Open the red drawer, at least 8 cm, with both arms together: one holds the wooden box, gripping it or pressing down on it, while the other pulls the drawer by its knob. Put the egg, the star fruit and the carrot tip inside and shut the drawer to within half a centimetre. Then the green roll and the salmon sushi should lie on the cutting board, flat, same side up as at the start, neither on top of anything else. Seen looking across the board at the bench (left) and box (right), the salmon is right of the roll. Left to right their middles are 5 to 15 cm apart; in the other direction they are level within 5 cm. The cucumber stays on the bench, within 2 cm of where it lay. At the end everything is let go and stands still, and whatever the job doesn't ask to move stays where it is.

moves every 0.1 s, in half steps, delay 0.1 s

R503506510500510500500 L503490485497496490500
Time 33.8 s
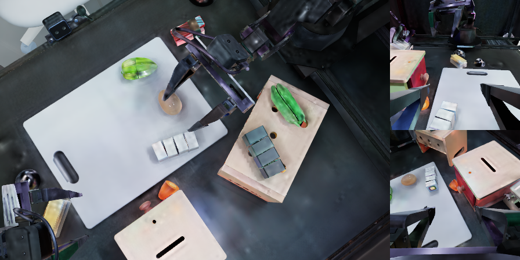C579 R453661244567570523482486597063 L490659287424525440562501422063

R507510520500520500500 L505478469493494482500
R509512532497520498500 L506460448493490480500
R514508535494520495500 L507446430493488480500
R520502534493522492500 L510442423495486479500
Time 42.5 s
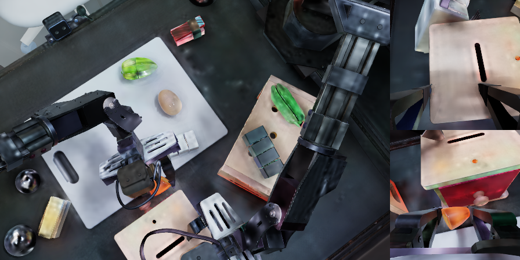C579 R484685254538570440590487542040 L500671227448579467550497413057

R503490510 L505528511504504495500
R503494502 L505528511505502494500
R503496500 L505528511506502495500
L502528511505502496500
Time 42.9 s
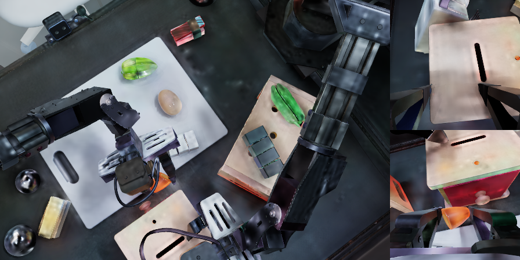C579 R484684256540571441589485542040 L500671227448579467550496413057

L503530510506502495500
L503528510505504496500
L503530512505504496500
R477502511 L505530511506502495500
R451502519 L505530511506502495500
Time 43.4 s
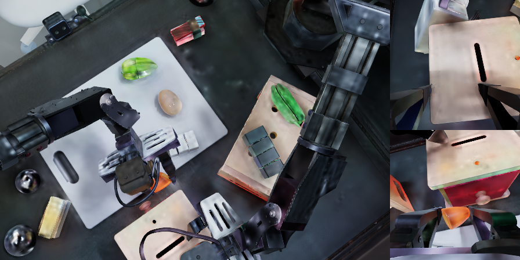C579 R484683256540571442589485542040 L500671227448579467549496413057

R427504528 L503528512506502495500
R416506533 L505528511505502496500
R414510526 L505528511505502496500
R415512524 L503528510505502496500
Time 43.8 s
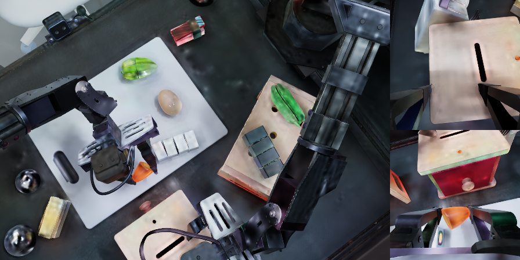C579 R474683261541571442589483543040 L500671227448579467550496413057

R415512524 L505528511506502495500
R417514521 L503528510506502495500
R416518523 L505528511506502495500
R416524523 L505530511505502494500
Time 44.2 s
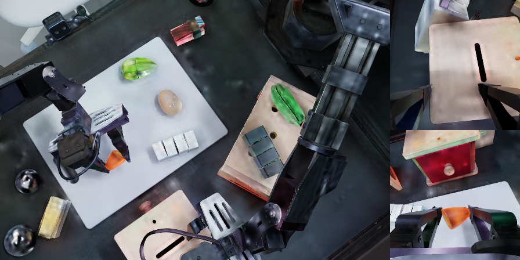C579 R459683268541571443589483542040 L500671227448579467550497413057

R424528519 L502528511505504496500
R440540511 L505528511506504495500
R452554504 L505528511505502496500
R468560496495502504490 L503530512506502495500
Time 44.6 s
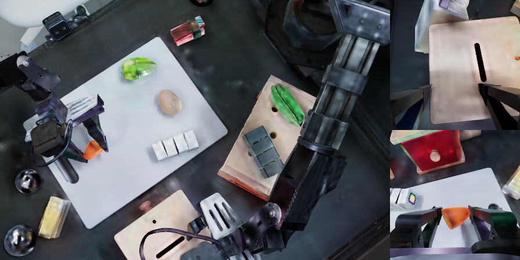C579 R449687272542571444589481542040 L500671227448579467550496413057

R479560492494500505490 L505528511505502496500
R487550488494500505490 L503530510506502495500
R489544487492502504490 L505530511506502495500
R491534486492502504490 L505528511506502495500
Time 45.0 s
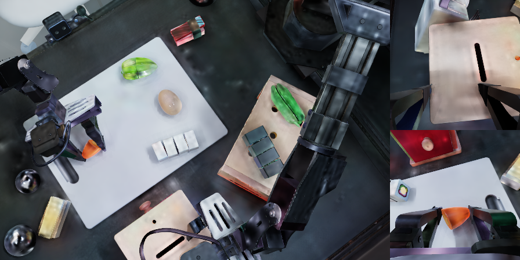C579 R448692273541572444589482542040 L500671227448579467550497413057

R491526486492500504490 L505528511505502496500
R492520487493500502524 L505528511505502496500
R491520486492500504524 L505530511506502495500
R489520487492500504517 L505528511505504496500
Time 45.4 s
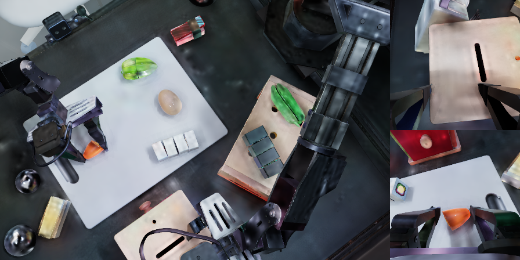C579 R448693273542571444589482542060 L500671227448579467550497413057

R489520487494502505500 L503528512506504495500
R491516488495500504500 L505528511506502495500
R495510494 L502528511506502495500
R495506496 L505528511506502495500
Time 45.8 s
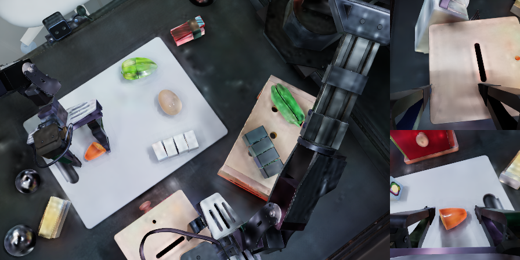C579 R447695271540570442589484542062 L500671227448579467550497413057

R492480507 L505528511505504494500
R488456513 L505528511505504496500
R504426508500498503500 L502528511505504496500
R524404501505494504500 L503528510505502496500
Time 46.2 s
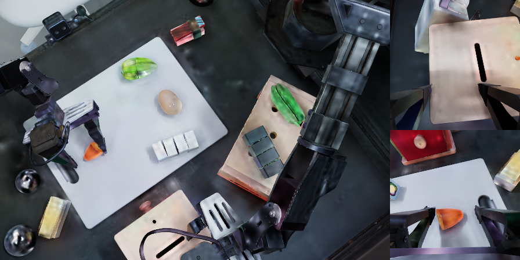C579 R445693271539569440589487543062 L500671227448579467550496413057

R547422480505494506495 L505530511506502495500
R566446461505494506495 L505530511506502495500
R570464455505496506500 L505528511506502495500
R572470456506494505491 L505530511506502495500
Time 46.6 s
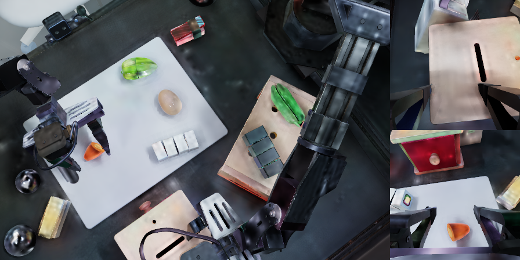C579 R453683266538572442587493548058 L500671227448579467550496413057

R570472455506492505491 L503528510505502496500
R566474457505492504495 L505530511506502495500
R548478468504496501500 L505528511506502495500
R539480474504496501500 L505528511506502495500
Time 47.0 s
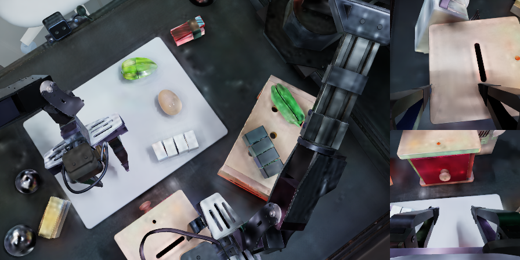C579 R461681260537574444586497552050 L500671227448579467550497413057

R537478480504496501500 L505528511506502495500
R537476480504496501500 L505528511505504494500
R537474480 L505528511505504494500
R532476486507498498500 L505528511504504495500
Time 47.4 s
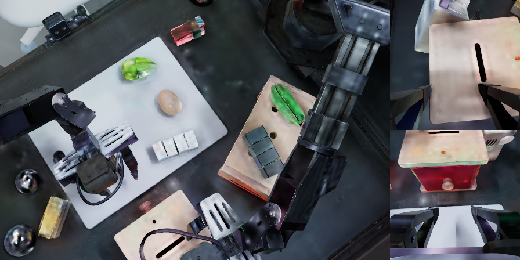C579 R465681256535576445584500554050 L500671227448579467550497413057

R530476490505498496500 L503528510504504495500
R528476493505498496500 L505528511505504494500
R526476492 L505528511506502495500
R528476493505498496500 L505528511505502496500
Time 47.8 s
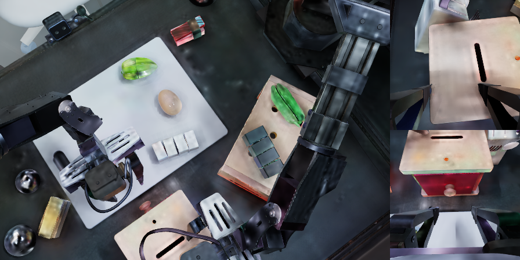C579 R468680254535576446583501555050 L500671227448579467550496413057

R528476493505498496500 L503532512506502495500
R521476495505500496500 L505530511506502495500
R517478500506500495500 L505528511506502495500
R513478502506500495500 L505528511505502496500
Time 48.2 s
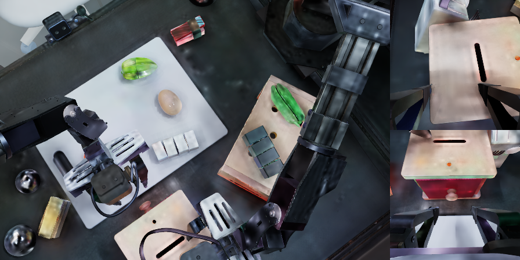C579 R470680253535577446583502556050 L500671227448579467550496413057

R514478501505500494500 L505530511506502495500
R514478501504500495500 L505530511506504495500
R514480501504500495500 L505528511506502495500
R510484500 L505528511505502496500
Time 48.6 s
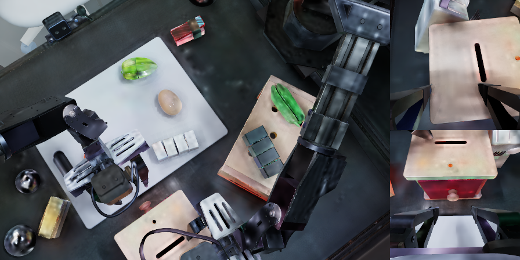C579 R471679253536577447583501556050 L500671227448579467550496413057

R507488500 L505530511506502495500
R504494501 L502528511506504495500
L505528511506504495500
L505530511505502496500
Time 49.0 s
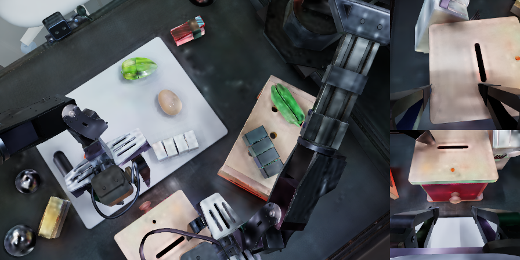C579 R472677253537577448583499556050 L500671227448579467550497413057

L503528510505502496500
L505528511506502495500
R505510494 L505528511506502495500
R509522487 L503528510505502496500
R515536476 L506528509505502496500
R516548467 L505528511505504496500
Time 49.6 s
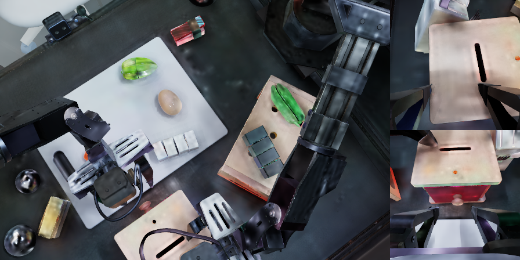C579 R474678252538577449582497557050 L500671227448579467550497413057

R511552468 L505528511506504495500
R507548470 L503530512506502495500
R500536483498500503483 L505530511506502495500
R495528489498502503483 L505530511506502495500
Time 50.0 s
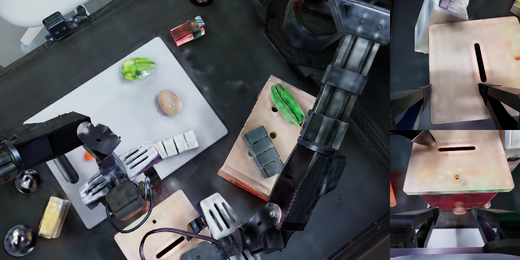C579 R477682248538577449582496557046 L500671227448579467549496413057

R492522494498502503491 L505528511505502496500
R490520493 L505528511506502495500
R490520493 L505530511506502495500
R489520495 L502528511506502495500
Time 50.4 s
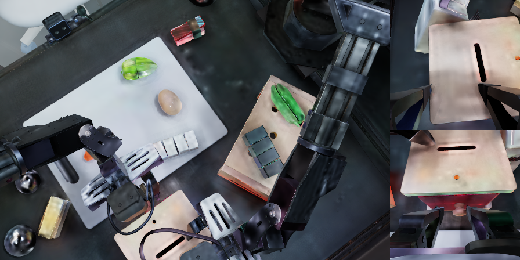C579 R477683248538577449582496557034 L500671227448579467550496413057

R492516497498500503476 L505530511506502495500
R496510499498500503476 L505528511505504494500
R499506502502500501487 L503528510505504496500
R499506502500500503487 L502530511505504496500
